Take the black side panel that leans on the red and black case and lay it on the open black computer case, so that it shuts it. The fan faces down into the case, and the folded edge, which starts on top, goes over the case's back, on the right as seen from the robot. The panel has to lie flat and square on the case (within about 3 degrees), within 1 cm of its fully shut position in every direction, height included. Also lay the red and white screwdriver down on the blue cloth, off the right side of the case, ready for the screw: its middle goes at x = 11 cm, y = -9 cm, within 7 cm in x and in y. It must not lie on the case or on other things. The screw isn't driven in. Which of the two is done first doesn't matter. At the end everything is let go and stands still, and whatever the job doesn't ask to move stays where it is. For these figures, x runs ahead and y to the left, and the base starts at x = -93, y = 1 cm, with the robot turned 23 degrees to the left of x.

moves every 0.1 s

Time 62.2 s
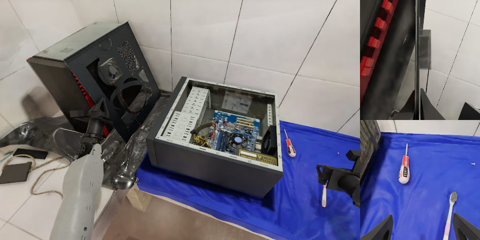C547 R637647331519556580597500477069e660586188 L423619397512455588589465470005e435651242 E514546

L502475495
L502480496503500501496
L500482497504500501496
L500483497504500501496
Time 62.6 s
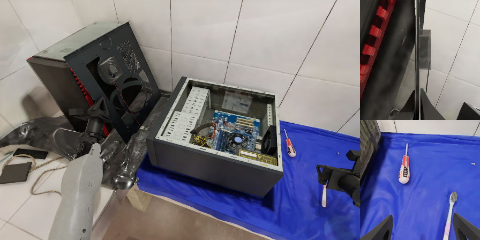C547 R637647331519556580597500477069e660586188 L424617397512457589589464471005e434651241 E514546

L500483497505500501496
L500483497505500501496
L500483497504500501496
L500483497504500501496
L500483497505500501496
L500483497505500501496
L500483497504500501496
L500483497504500501496
L501483497504500501496
L500483497505500501496
L500483498505500501496
R492496494502498500494 L502470491506500500496
R484493487503495500494 L505456484507499500496
R485495485502495500500 L505453482507499500496
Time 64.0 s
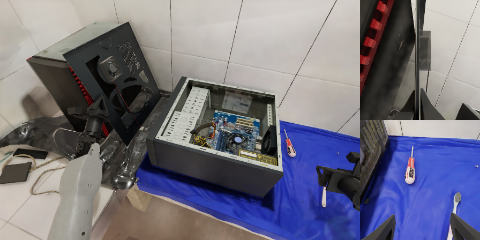C547 R633645329516554583598501480063e660584187 L425613395512458590589464472005e434652239 E514546

R487496484501495500493 L508450480510500502496
R485495484502495500493 L509446478511499504496
R484496484501495500500 L509446477511498504496
R485496484501495500493 L513447475512499508496
